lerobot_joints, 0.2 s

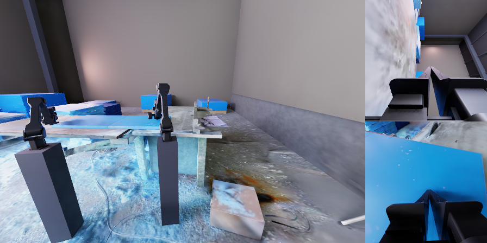R joints 11 101 50 8 -1 -1, 439 -311 42, 71 16 -69, 21 -98 -1, 0. L joints 28 141 80 64 -2 -90, 560 702 93, 86 50 4, -3 -2 100, 0. Camera -842 -387 378, 95 -14 -28, -15 -99 0
{"right_j1.pos": 10.9, "right_j2.pos": 101.5, "right_j3.pos": 50.5, "right_j4.pos": 7.5, "right_j5.pos": -1.2, "right_j6.pos": -0.8, "right_grip.pos": 0, "left_j1.pos": 27.8, "left_j2.pos": 141.0, "left_j3.pos": 79.6, "left_j4.pos": 63.6, "left_j5.pos": -2.2, "left_j6.pos": -89.6, "left_grip.pos": 0}

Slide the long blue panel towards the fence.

{"right_j1.pos": 10.9, "right_j2.pos": 99.3, "right_j3.pos": 51.3, "right_j4.pos": 4.9, "right_j5.pos": -1.3, "right_j6.pos": -1.0, "right_grip.pos": 0, "left_j1.pos": 28.2, "left_j2.pos": 141.6, "left_j3.pos": 82.0, "left_j4.pos": 61.4, "left_j5.pos": -1.2, "left_j6.pos": -90.0, "left_grip.pos": 0}
